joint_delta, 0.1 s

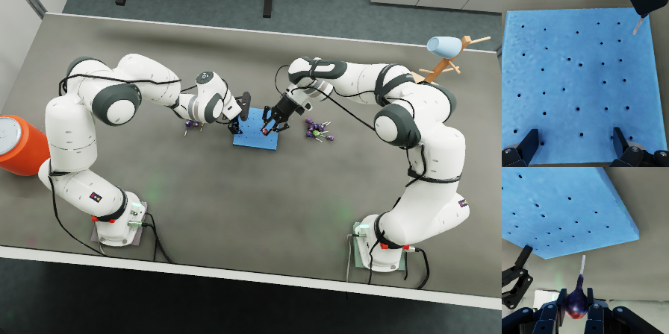R joints 24 36 10 -104 52 113 35, 366 -33 102, -59 55 -58, -60 -79 -13, 26. L joints -25 32 -19 -123 -26 166 77, 432 74 18, -1 -37 -93, -100 5 -1, 85. Camera -200 -5 1206, 34 2 -94, 9 -100 2

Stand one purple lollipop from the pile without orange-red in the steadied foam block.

R505526503524511519499474
